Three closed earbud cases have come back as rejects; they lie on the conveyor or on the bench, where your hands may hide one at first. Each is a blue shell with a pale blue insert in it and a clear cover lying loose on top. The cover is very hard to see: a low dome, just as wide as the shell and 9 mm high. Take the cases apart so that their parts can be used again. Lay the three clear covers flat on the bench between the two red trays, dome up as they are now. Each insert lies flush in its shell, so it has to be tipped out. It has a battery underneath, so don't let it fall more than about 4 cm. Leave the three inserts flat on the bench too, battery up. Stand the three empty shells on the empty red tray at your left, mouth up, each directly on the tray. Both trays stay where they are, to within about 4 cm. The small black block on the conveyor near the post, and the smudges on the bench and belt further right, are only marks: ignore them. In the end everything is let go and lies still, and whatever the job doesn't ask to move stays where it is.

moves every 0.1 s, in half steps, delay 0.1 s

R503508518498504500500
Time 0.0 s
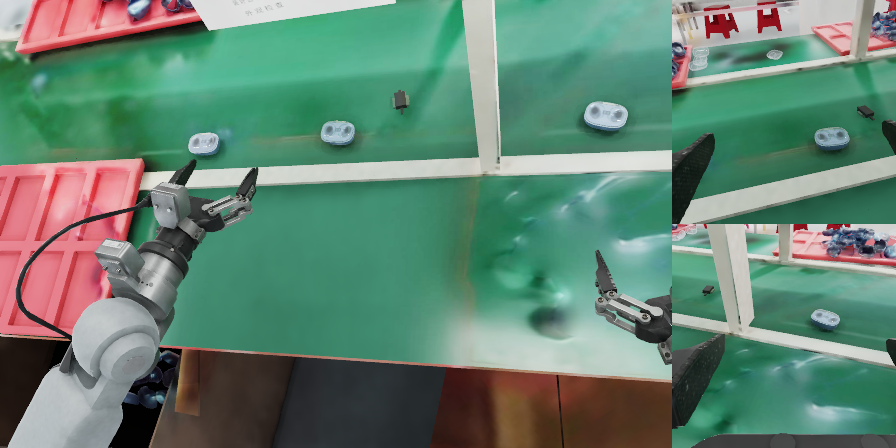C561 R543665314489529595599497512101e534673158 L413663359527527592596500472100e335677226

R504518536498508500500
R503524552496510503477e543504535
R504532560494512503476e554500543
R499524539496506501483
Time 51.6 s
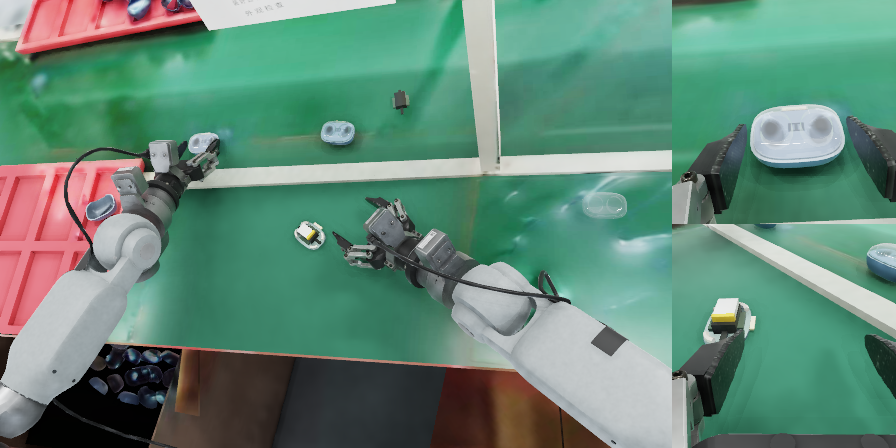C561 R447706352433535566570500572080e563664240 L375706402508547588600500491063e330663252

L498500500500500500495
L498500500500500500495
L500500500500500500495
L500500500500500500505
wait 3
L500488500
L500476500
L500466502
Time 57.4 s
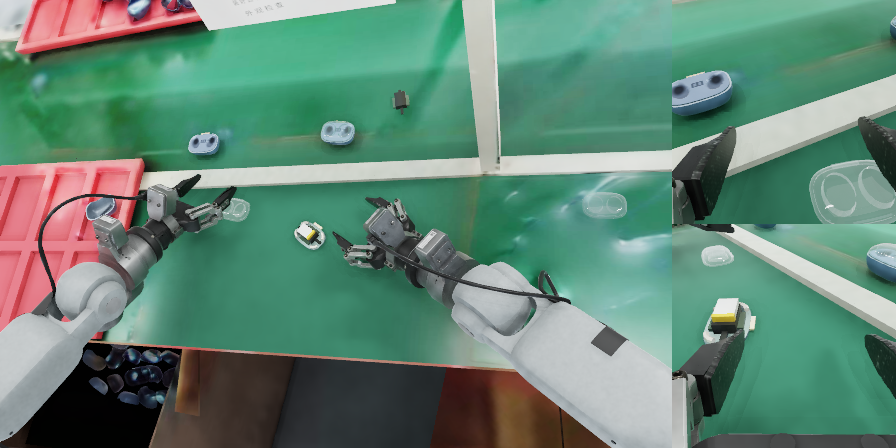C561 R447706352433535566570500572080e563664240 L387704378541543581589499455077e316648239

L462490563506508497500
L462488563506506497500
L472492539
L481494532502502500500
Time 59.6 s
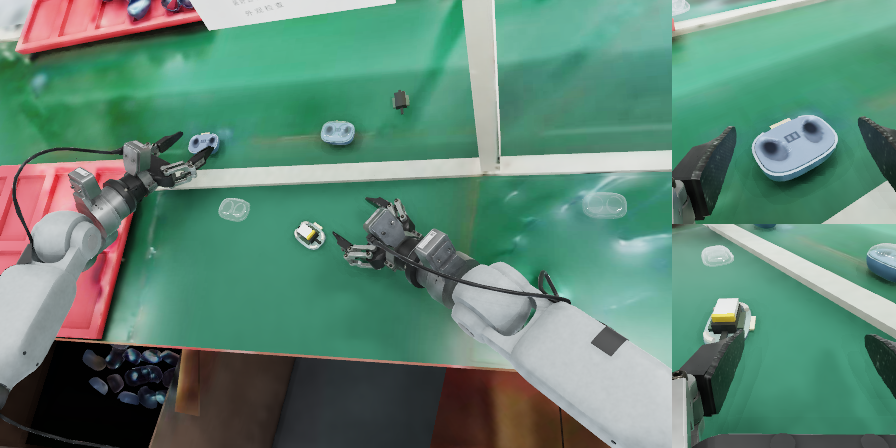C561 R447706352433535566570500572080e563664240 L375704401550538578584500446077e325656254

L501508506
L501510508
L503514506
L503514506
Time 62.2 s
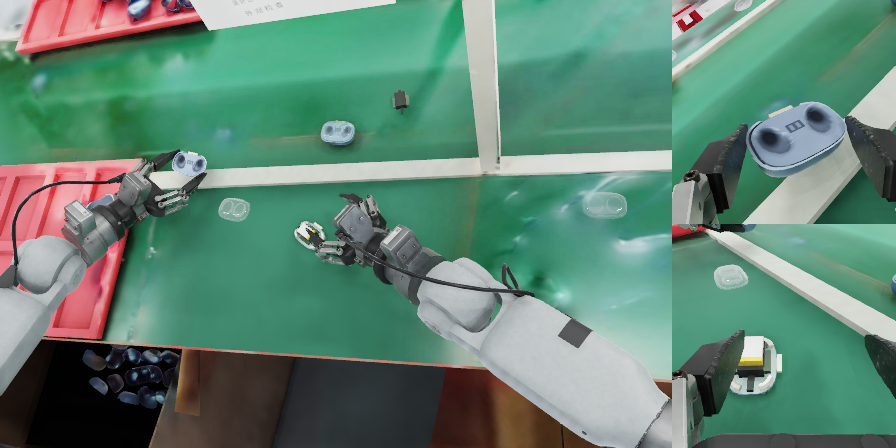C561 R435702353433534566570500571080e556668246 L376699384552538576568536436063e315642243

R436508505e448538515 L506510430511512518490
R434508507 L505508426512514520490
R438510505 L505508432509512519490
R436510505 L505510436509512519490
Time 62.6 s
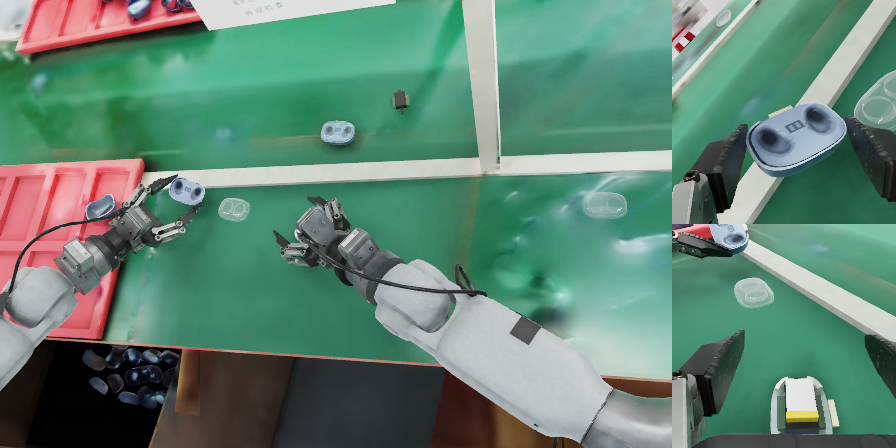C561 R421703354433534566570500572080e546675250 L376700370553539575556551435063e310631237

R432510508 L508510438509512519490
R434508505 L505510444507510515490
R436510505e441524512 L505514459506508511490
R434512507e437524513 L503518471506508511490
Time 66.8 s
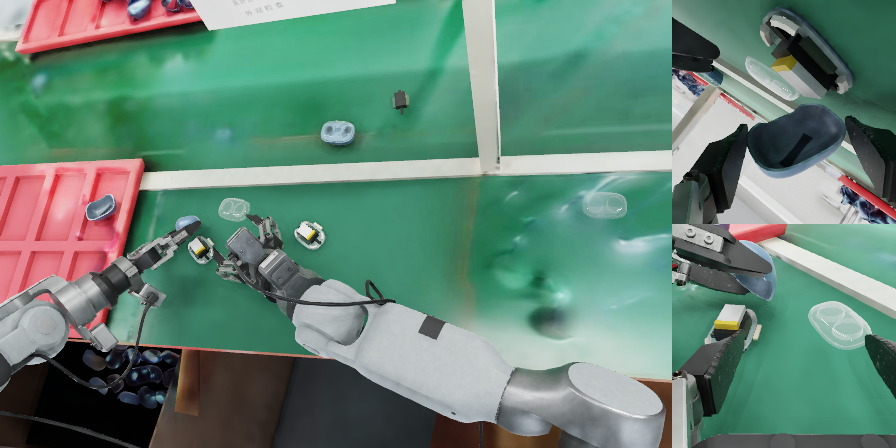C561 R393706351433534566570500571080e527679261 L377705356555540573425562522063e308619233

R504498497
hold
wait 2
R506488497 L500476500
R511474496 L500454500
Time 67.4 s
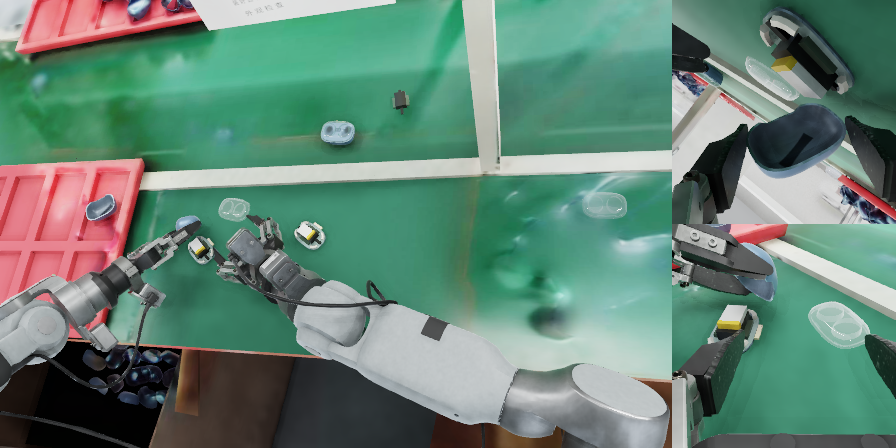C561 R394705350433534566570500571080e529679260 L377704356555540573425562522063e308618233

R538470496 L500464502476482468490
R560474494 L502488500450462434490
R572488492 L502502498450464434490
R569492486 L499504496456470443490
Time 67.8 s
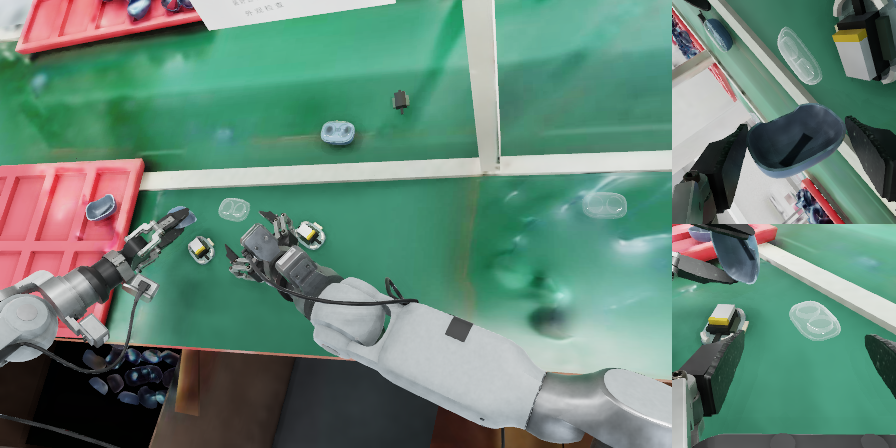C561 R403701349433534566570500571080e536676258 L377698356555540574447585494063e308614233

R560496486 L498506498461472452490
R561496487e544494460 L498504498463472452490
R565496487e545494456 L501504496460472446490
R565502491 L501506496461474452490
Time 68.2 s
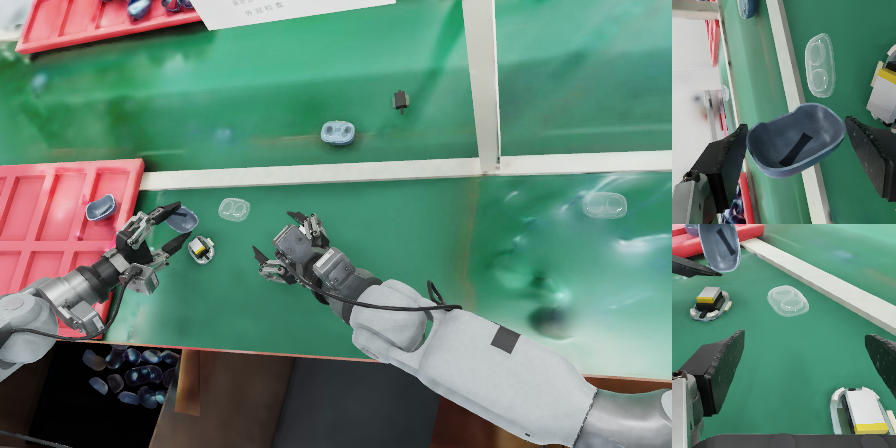C561 R417700347433534566570500571080e547674251 L377698356555540574489591460063e308615233

R563500491 L500506498461474452490
R565498489 L502502498460472446490
R563500489 L501504496463474452490
R563500489 L501506496461474452490
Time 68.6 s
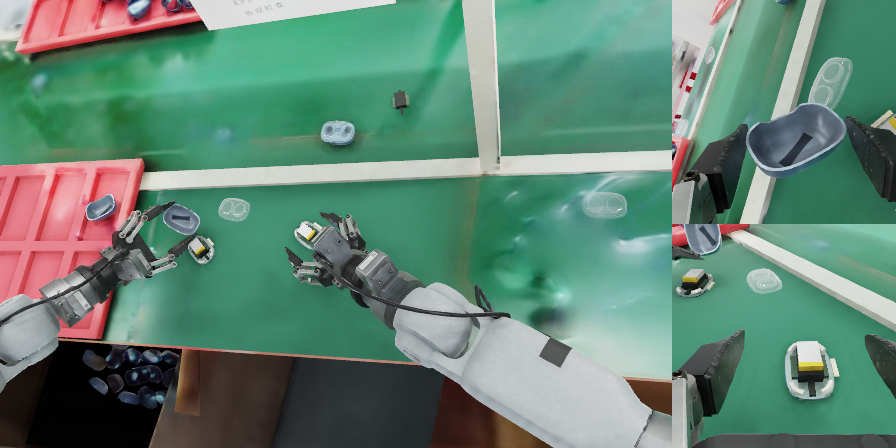C561 R430701345433534566570500571080e557669243 L377698356554540574532571438063e308615233

R565500487 L501504496458470446490
R563500491e533482456 L503502495463474452490
R563500489e531482454 L505504493463474452490
R567500488 L503504495458472446490
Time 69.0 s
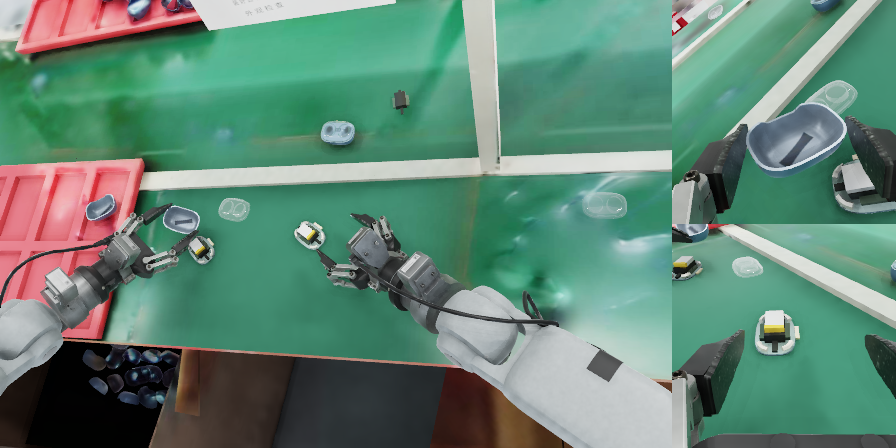C561 R443701343433534566570500571080e565664235 L377698357554540574567533433063e308615233

R565502491 L505504493461476452490
R563500491 L491502493482484477490
R567500488 L482500489497490494490
R565502491 L478502488500492500490
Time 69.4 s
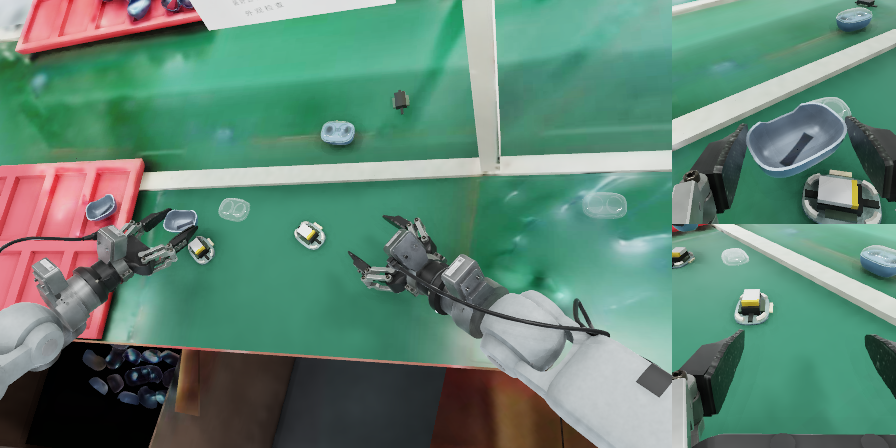C561 R457701340433534566570501571080e572657228 L375698356553540575582500442063e308613233

R565502491 L464504480498488500490
R569502490e519472460 L445502477500484500490
R548504496e511486472 L464506480498490500490
R530504499 L462508478498488500490
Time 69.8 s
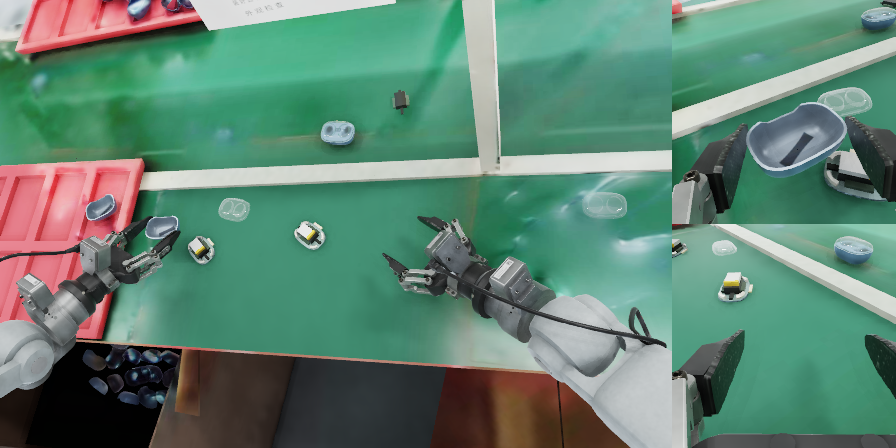C561 R470701338433534566570500571080e577651221 L367698353546540580586501450063e308606232

R526502496 L445500477500482500490
R530502497 L445506473498482500490
R516502499 L447506473498482500490
R504500499 L440504470500480500490
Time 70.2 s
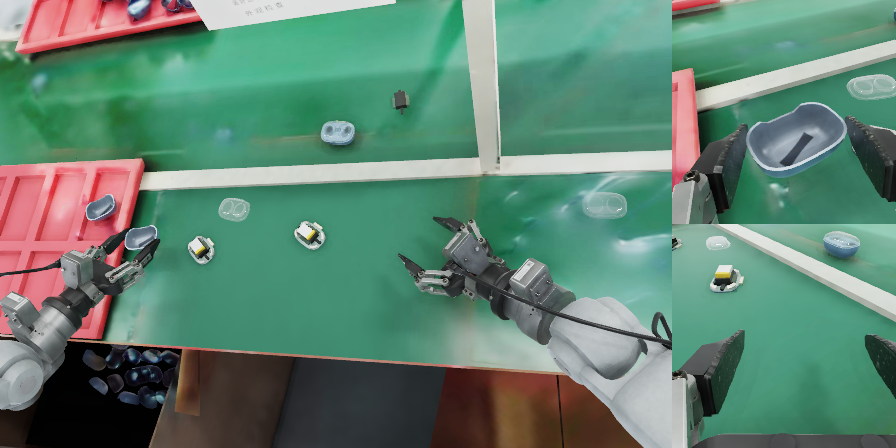C561 R475701338433534566570500571080e578648219 L356698350536539585592501461063e309599232

L445504473500482500490
L445506473498482498490
L436502472498480498490
L443504473498482500490
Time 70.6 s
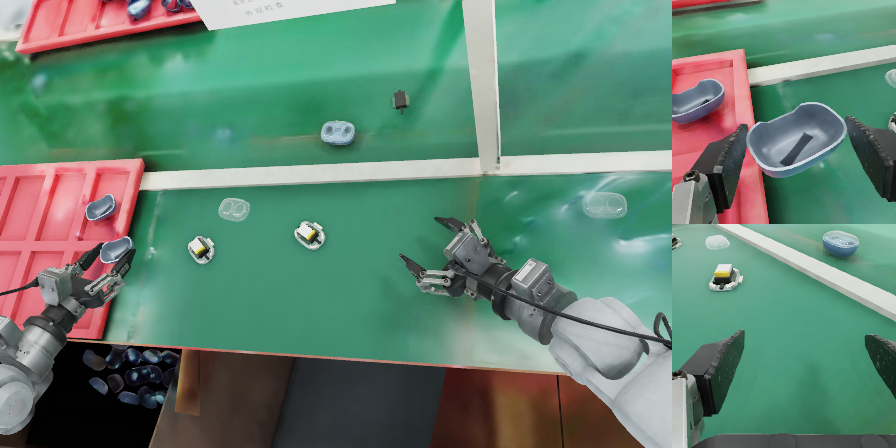C561 R475701338433534566570500571080e578648218 L344698345523538589597500475063e310594232

L445508475500482500490
L443508475500480500490
L443508475498480500490e499498484
L469504485500490500490e497502480
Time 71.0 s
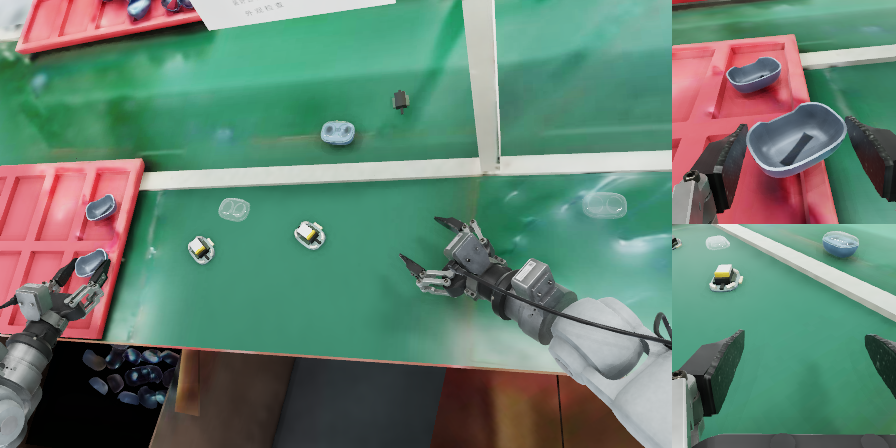C561 R475701338433534566570500571080e578648218 L331699341510538592599500488063e310591232

L478506492502490500490
L474510490502488500490
L476512488500488498490
L480512489498490498490
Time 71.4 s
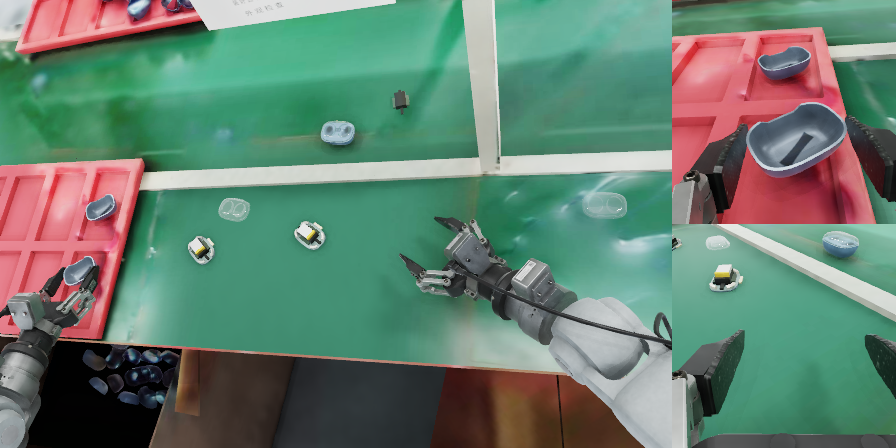C561 R475701338433534566570500571080e578648218 L325700339503537593600500497063e310592230

L486510492500492500490e496512487
L493512495500494500490e496520487
L500514498500494498490
L498512500
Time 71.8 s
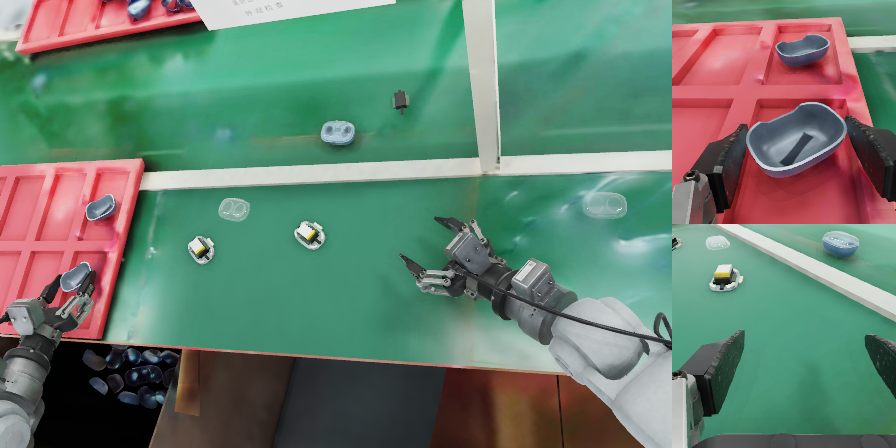C561 R475701338433534566570500571080e578648218 L322702337497538593600500503063e309595229

L500514498500496500490
L496512499500494500490
L500508498500498500518
L502502500500500500518
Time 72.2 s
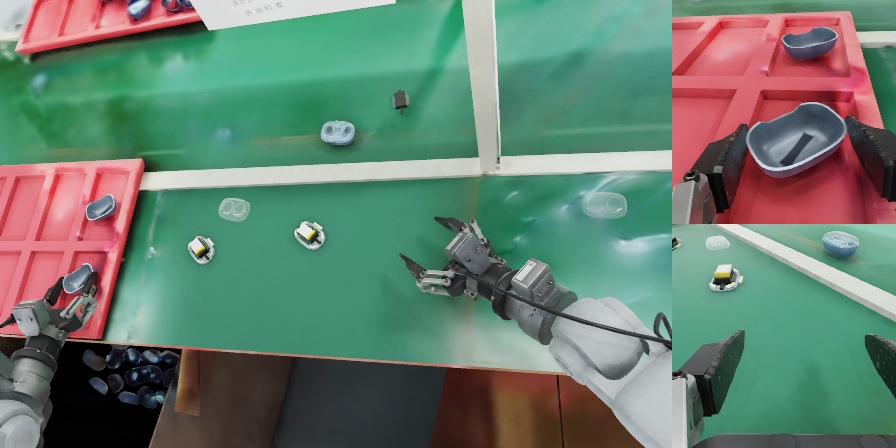C561 R475701338433534566570500571080e578648218 L322705337495538592600500506063e309597229

L500502498500500500514
hold
hold
hold
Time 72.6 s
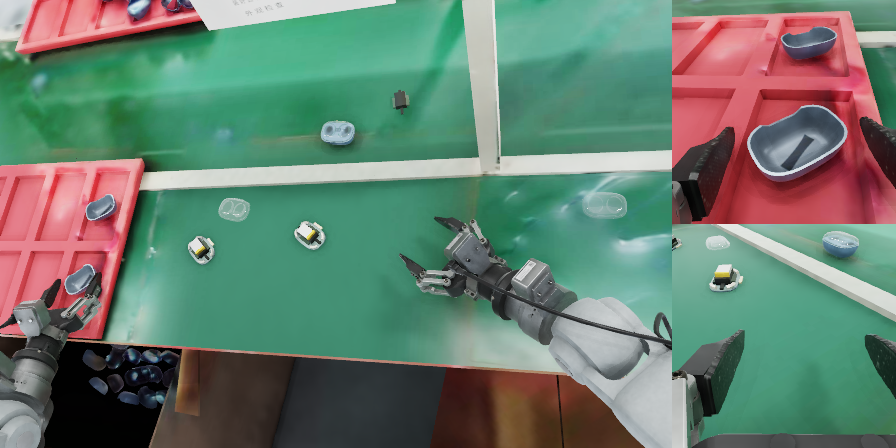C561 R475701338433534566570500571080e578648218 L322705337495538593600500506079e309597229

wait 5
L507486503
L513472506
L536470520500504500500
L558476531498506500500
L549482524
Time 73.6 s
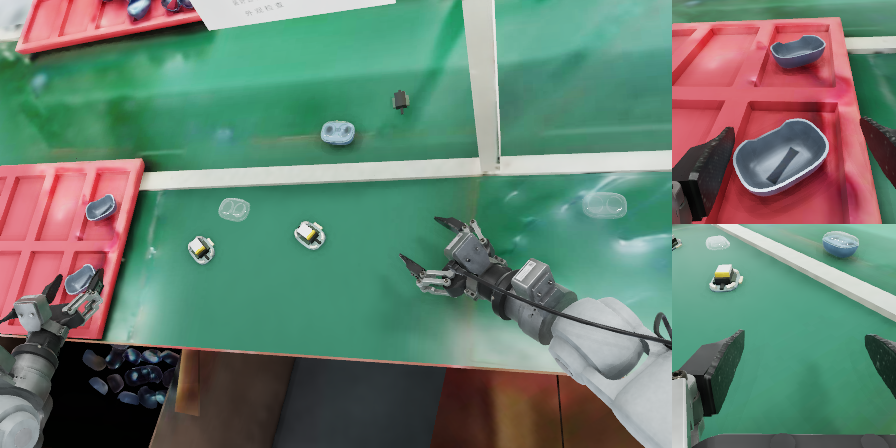C561 R475701338433534566570500571080e578648218 L326702339496539592600501504079e309596229

L551488526502504498500
L558496531
L569492535500504498500
L571492534500506498500
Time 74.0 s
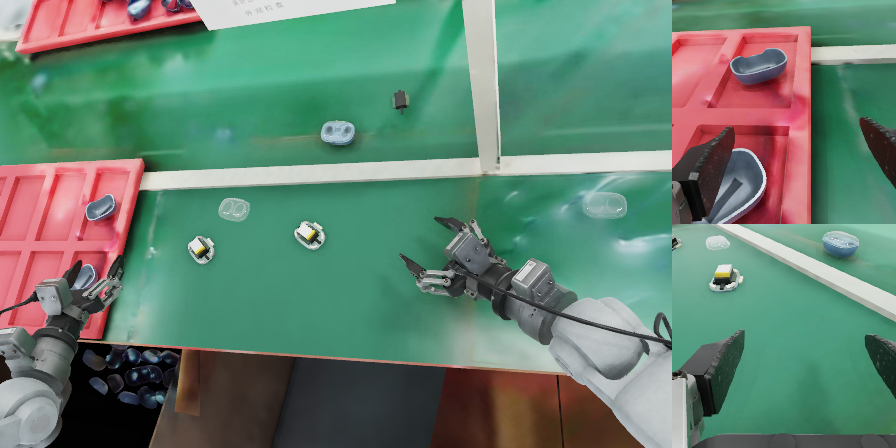C561 R475701338433534566570500571080e578648218 L337701344498540592600501502079e308600229

L569492535
L569494533500504498500
L569492533500506498500
L567490535
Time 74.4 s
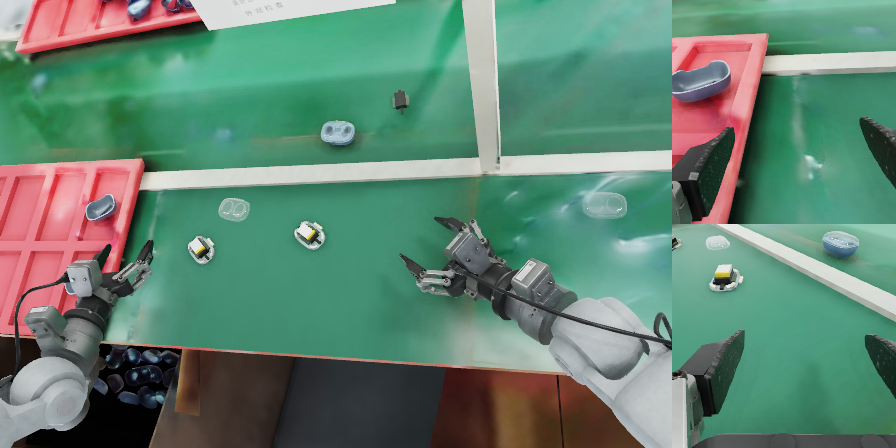C561 R475701338433534566570500571080e578648218 L350701350501541591600501498079e308608231

L567492535502504500500
L569492535500506498500
L565492535
L565490535502504500500
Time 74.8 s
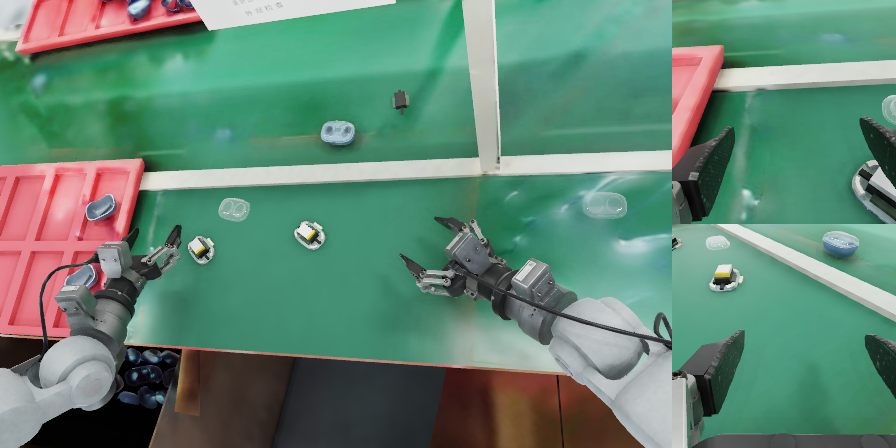C561 R475701338433534566570500571080e578648218 L363701356504542591600501495079e308618235

L569492533
L565492533500504500500
L563492534
L561490536500504500500
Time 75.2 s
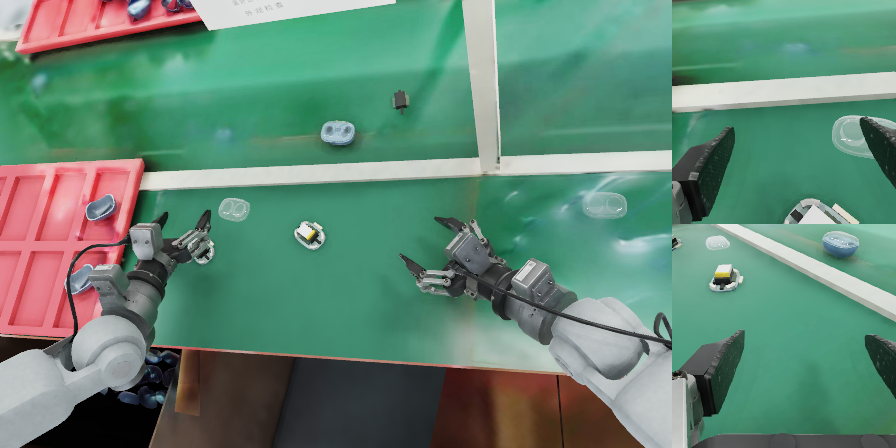C561 R475701338433534566570500571080e578648218 L377701362507543590600501492079e311630240

L565494535
L561492536502504500500
L563494534500504498500e525542540
L559494536500504500500
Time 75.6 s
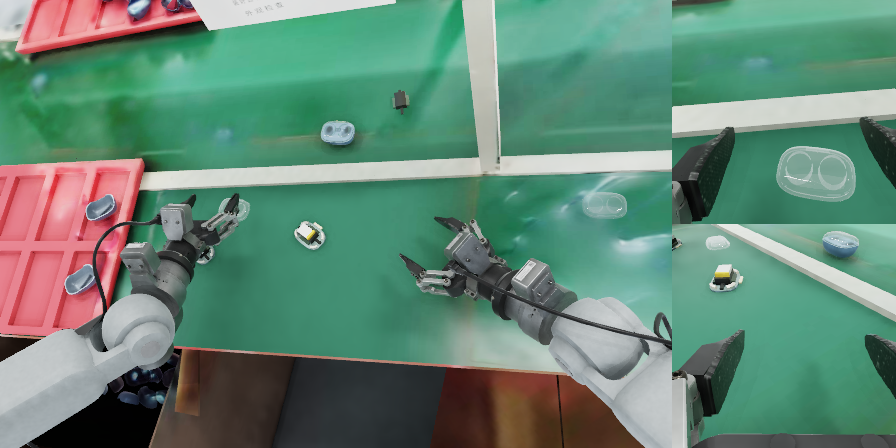C561 R475701338433534566570500571080e578648218 L390701369510544589599501489079e315641247

L561494534
L560496532500502500500
L565498533498504500500
L561494534
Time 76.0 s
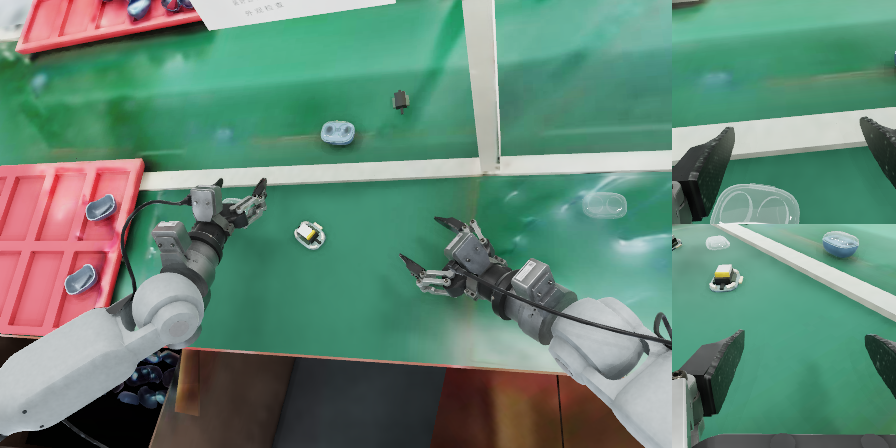C561 R475701338433534566570500571080e578648218 L404701375512545589599500486079e322649255

L559494535500504500500
L563496534
L559496535500504500500
L561498534
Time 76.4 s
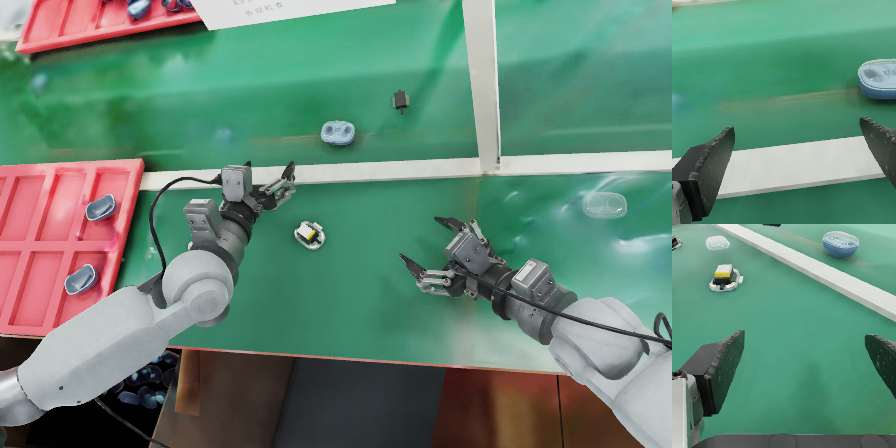C561 R475701338433534566570500571080e578648218 L417701381515545588599500483079e330656263

L561498536498504500500
L562498532
L552494532500504500500e546526529
L545498527e540522521
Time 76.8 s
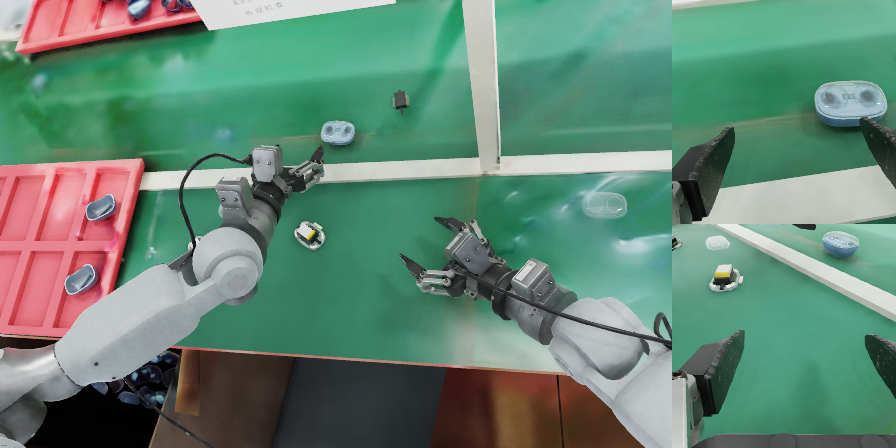C561 R475701338433534566570500571080e578648218 L430701387518546587598500480079e339661271

L534498522
L525498516500500500500
L521496515500502502500
L517498513
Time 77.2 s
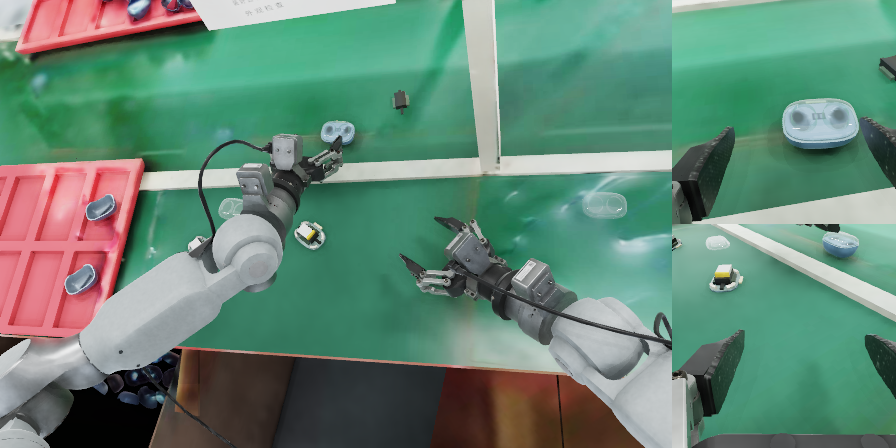C561 R475701338433534566570500571080e578648218 L437701391519546587598500479079e346664275

L516496511
L514498508
L512498508500502500500
L512498508
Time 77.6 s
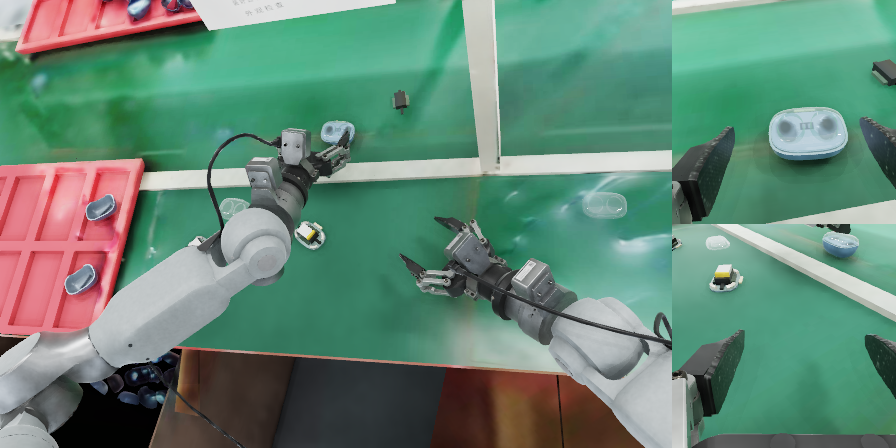C561 R475701338433534566570500571080e578648218 L440701393519547586598500478079e349664277

L512496510
L511496506
L503496504
L498498502
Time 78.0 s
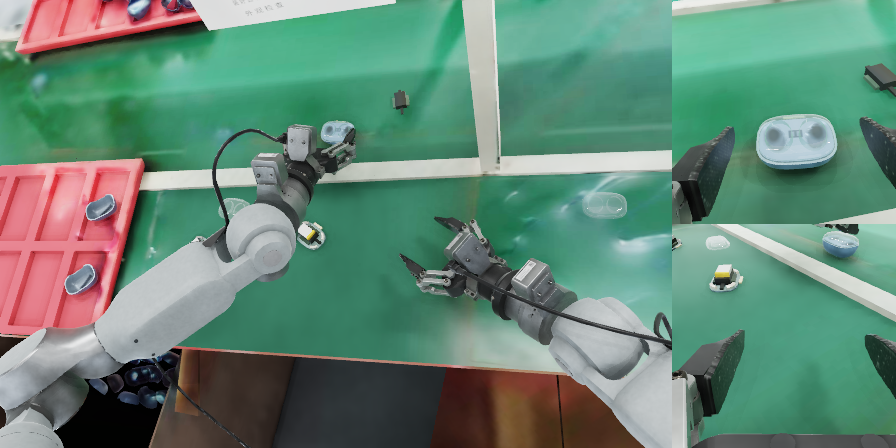C561 R475701338433534566570500571080e578648218 L442701394520547586597500477079e350665278

hold
L498498502
L498496502
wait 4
L500508502
L501516506
L503520506
L502514502
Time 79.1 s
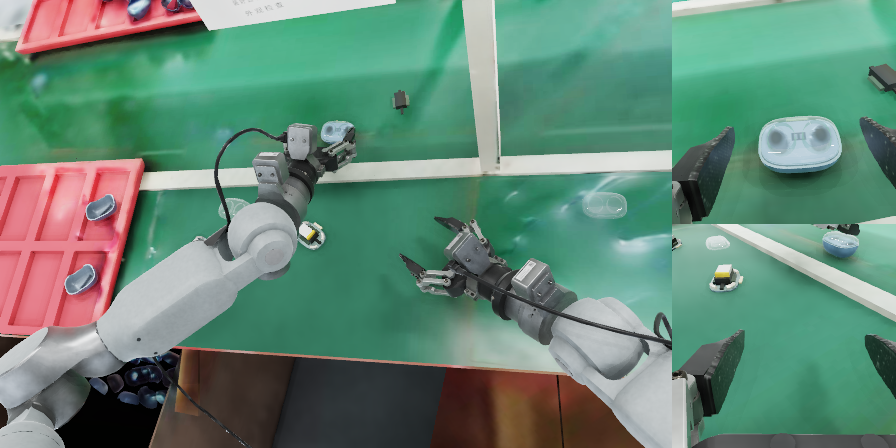C561 R475701338433534566570500571080e578648218 L442702395520546586597500478079e351665278

L502514502
L502516502
L502518502
L502518502
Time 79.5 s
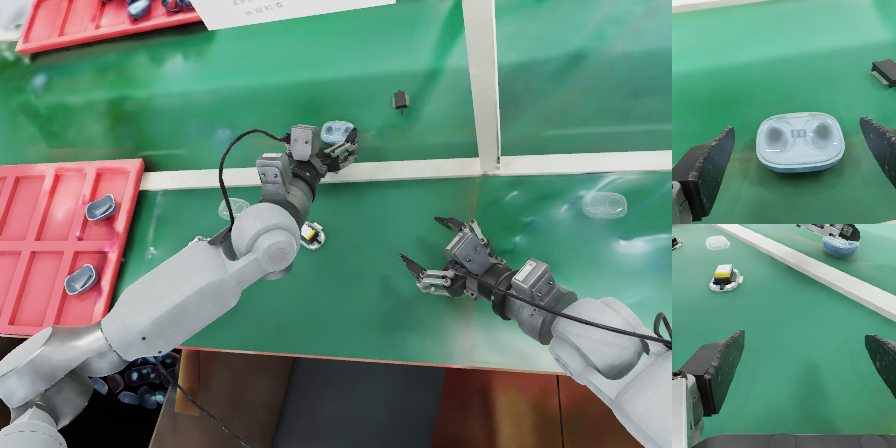C561 R475701338433534566570500571080e578648218 L442704396520546586597500478079e352665279

L502512502
L500508500
L502504498
L502504498
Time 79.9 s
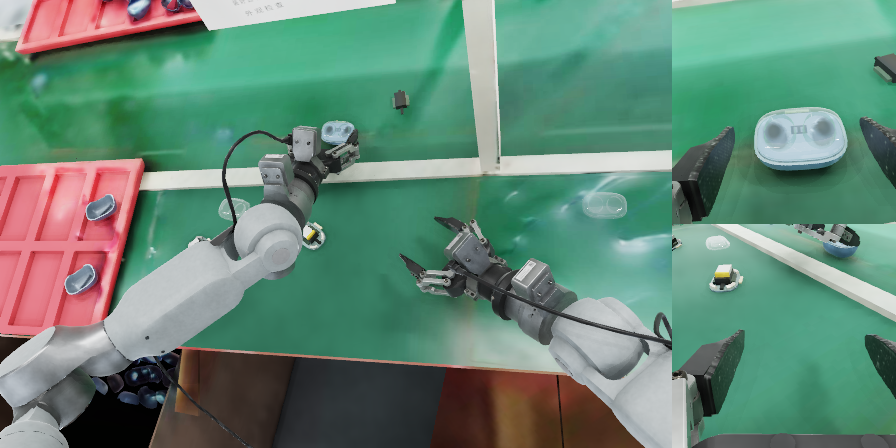C561 R475701338433534566570500571080e578648218 L442706396519546586597500478079e352666279

L502504498
hold
hold
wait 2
L500500500498500500476
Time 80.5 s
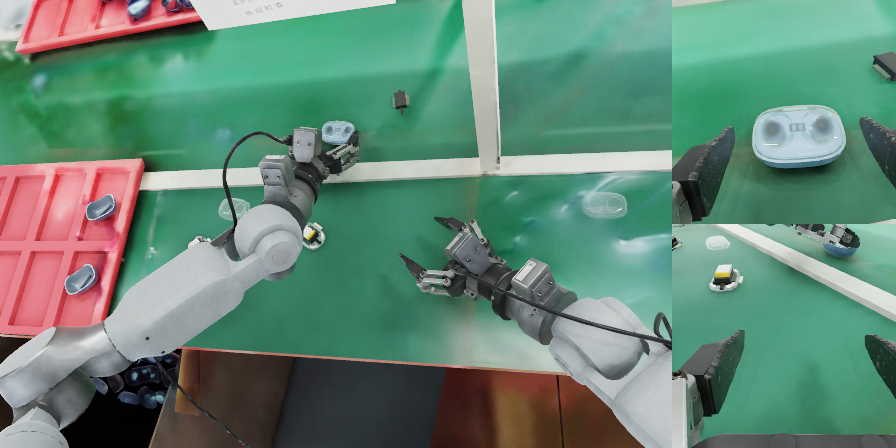C561 R475701338433534566570500571080e578648218 L443706396520547586597500478079e352666279

L500500500498500500477
L500498502500500500484
L500496502500500500494
L500498502500500500494
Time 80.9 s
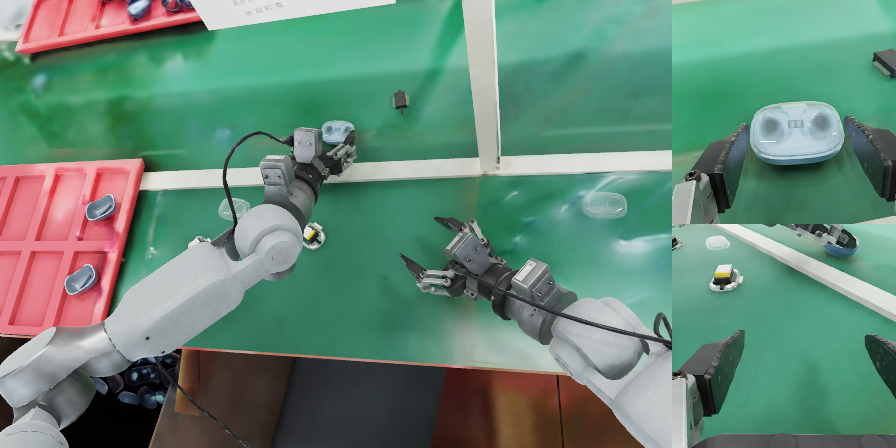C561 R475701338433534566570500571080e578648218 L443707396520547586597500477062e352666279

L500498500500500500494
L500498500500500500504
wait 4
L500500500500500500514
L500500500500500500506
hold
hold
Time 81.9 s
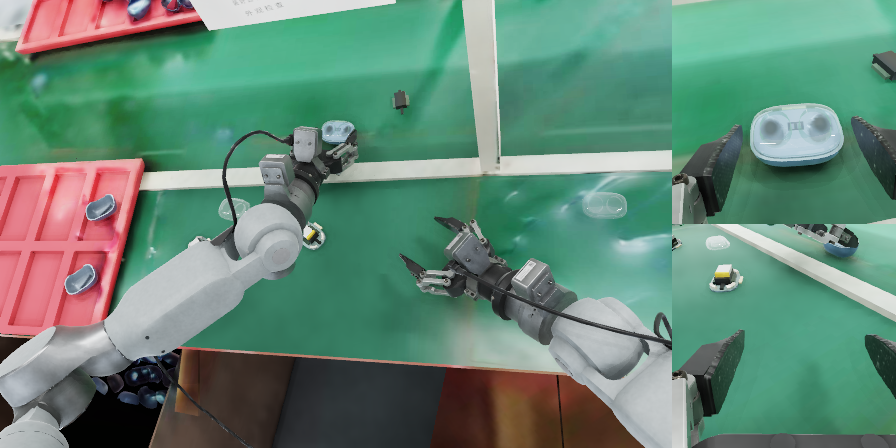C561 R475701338433534566570500571080e578648218 L443706396520547586597500477069e352666279

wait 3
L498500500
L500498500
hold
hold
L498500500500500500488
L498500500500500500488
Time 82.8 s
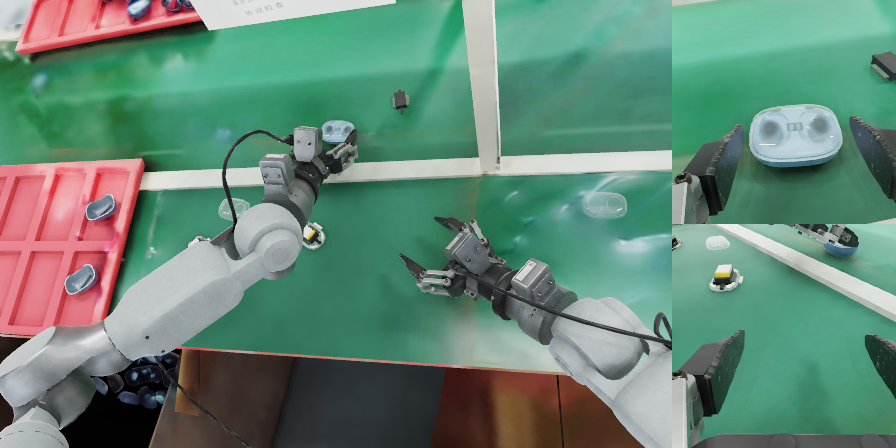C561 R475701338433534566570500571080e578648218 L443706396520547586597500477066e352666279

L498500500500500500492
L500500500500500500495
L500500500500500500495
L500500500500500500495
L500500500500500500505
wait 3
L500488500
L500476500
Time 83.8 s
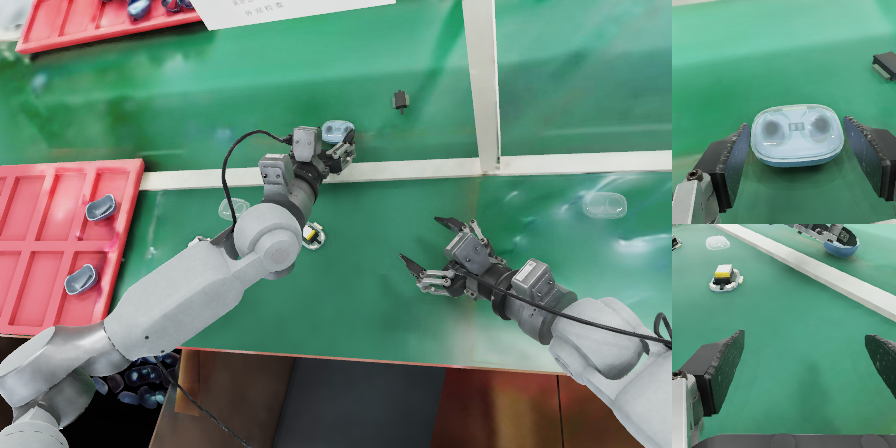C561 R475701338433534566570500571080e578648218 L443706396520547586597500477061e352665279

L500466502
L500466502
L500480500
L500492500
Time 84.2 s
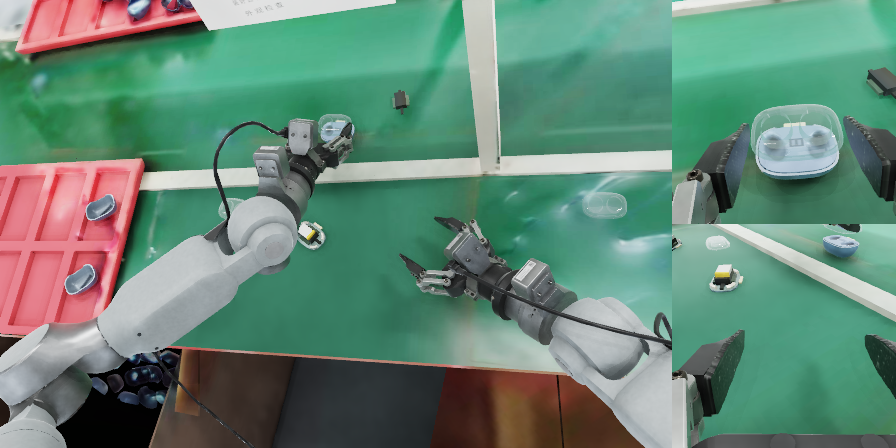C561 R475701338433534566570500571080e578648218 L443701396520547586597500477061e352664279

hold
hold
L489502486
L479502471500502500500
L469504452500506500500
